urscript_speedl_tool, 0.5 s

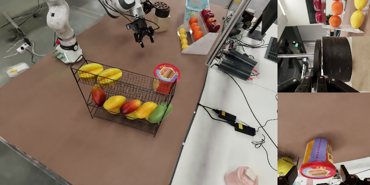R 105 639 856, 42 77 -48, 76 0 65, 86. L 185 641 1424, 96 -1 27, 0 100 2, 10. Camera 871, 5 81 58, 100 -6 0

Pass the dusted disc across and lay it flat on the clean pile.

speedl(in_tool([0.000, 0.000, 0.000, 0.00, 0.00, 0.00]), a=5) # right
rq_move(0) # right
speedl(in_tool([0.000, 0.000, 0.000, 0.00, 0.00, 0.00]), a=5) # left
rq_move(255) # left
